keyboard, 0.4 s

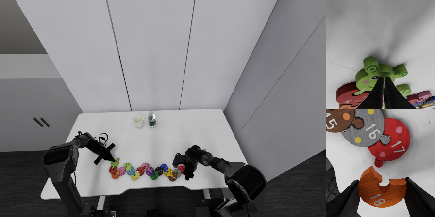R 160 832 293, 3 100 -3, 41 2 91, 49. L -302 854 369, 52 84 -16, 65 -27 71, 0. Camera 880, 1 72 69, 100 -1 0

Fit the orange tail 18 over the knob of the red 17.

R> a2 f8 s1 e1 x11
